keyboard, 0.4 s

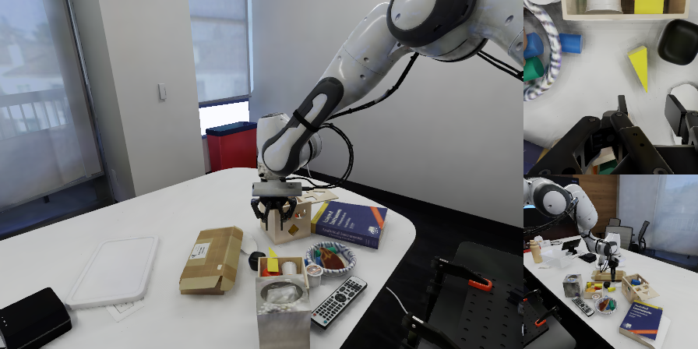R 24 498 819, 0 100 -1, -100 0 2, 41. Camera 616, -1 37 93, 100 3 0

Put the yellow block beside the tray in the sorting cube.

> a2 f14 s5 k1 q2
